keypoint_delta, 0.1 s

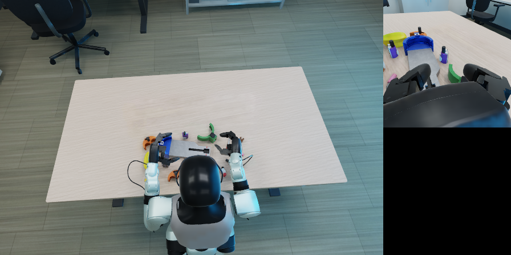R 113 964 446, -84 27 46, 46 -8 88, 47, tips -13 54 127, -14 110 126, -47 42 55. L -95 881 384, 94 5 34, -29 -40 87, 94, tips 19 25 124, 20 135 130, 46 40 54. Camera 1105, -2 88 47, 100 2 0

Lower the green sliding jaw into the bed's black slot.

R498514506513517518519523505t500500500i500500500
